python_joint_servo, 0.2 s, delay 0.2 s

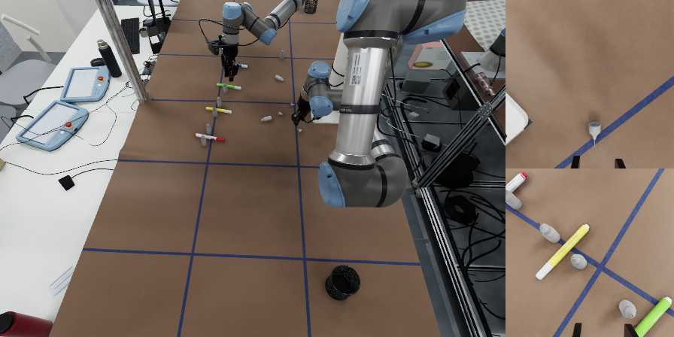R joints 38 -45 82 -75 115 35, 540 -58 115, 9 19 -98, 52 -84 -12, 47. L joints -7 -99 -120 -105 -89 -226, 202 183 69, 11 -14 -98, 68 73 -3, 40. Camera 383 1114 1006, 2 -57 -82, -100 -3 0
right.servo_j([0.658, -0.784, 1.426, -1.311, 2.001, 0.603])
right.gripper.move(0.047)
left.servo_j([-0.115, -1.726, -2.095, -1.841, -1.550, -3.936])
left.gripper.move(0.040)

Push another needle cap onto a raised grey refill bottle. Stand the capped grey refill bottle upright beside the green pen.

right.servo_j([0.672, -0.746, 1.408, -1.394, 2.047, 0.586])
left.servo_j([-0.109, -1.739, -2.099, -1.792, -1.556, -3.956])
